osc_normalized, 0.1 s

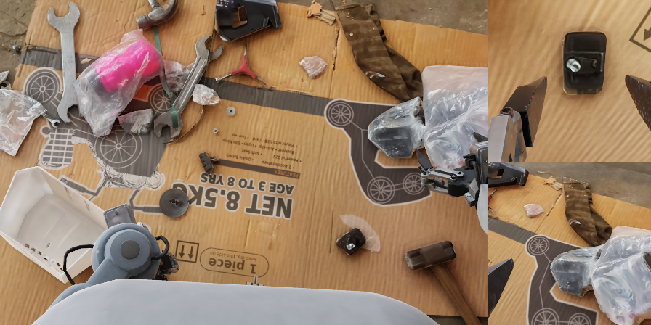R 416 -321 246, 76 25 -60, 33 -94 2, 101. L 187 175 66, 0 2 -100, 40 -92 -2, 61. Camera 92 -1 1211, 27 1 -96, 5 -100 0

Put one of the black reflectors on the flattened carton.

[-0.058, 0.045, -0.079, -0.106, 0.033, 0.182, -0.80, -0.013, -0.010, -0.069, -0.007, 0.002, 0.006, -0.18]
